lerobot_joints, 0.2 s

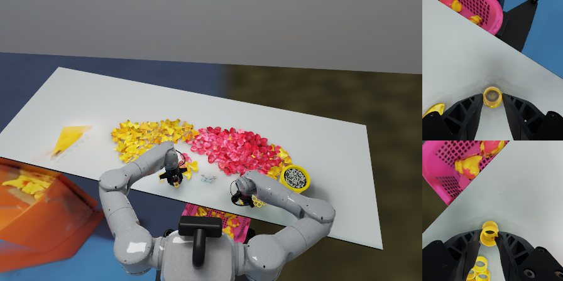R joints -21 -33 -6 -109 -10 21 69, 343 -200 36, 0 0 -100, 85 53 0, 23. L joints 11 -54 14 -72 2 -33 -72, 419 172 26, -23 -8 -97, -38 93 1, 23. Camera -116 -28 1301, 55 1 -84, 6 -100 2
{"right_j1.pos": -20.6, "right_j2.pos": -33.4, "right_j3.pos": -6.1, "right_j4.pos": -109.4, "right_j5.pos": -10.4, "right_j6.pos": 20.9, "right_j7.pos": 69.0, "right_grip.pos": 30, "left_j1.pos": 11.4, "left_j2.pos": -53.6, "left_j3.pos": 13.9, "left_j4.pos": -71.7, "left_j5.pos": 1.8, "left_j6.pos": -33.1, "left_j7.pos": -72.1, "left_grip.pos": 29}

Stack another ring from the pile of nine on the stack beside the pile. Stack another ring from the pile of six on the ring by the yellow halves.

{"right_j1.pos": -20.6, "right_j2.pos": -33.4, "right_j3.pos": -6.1, "right_j4.pos": -109.4, "right_j5.pos": -10.4, "right_j6.pos": 20.9, "right_j7.pos": 69.0, "right_grip.pos": 47, "left_j1.pos": 11.3, "left_j2.pos": -53.6, "left_j3.pos": 13.9, "left_j4.pos": -71.7, "left_j5.pos": 1.8, "left_j6.pos": -33.1, "left_j7.pos": -72.1, "left_grip.pos": 47}
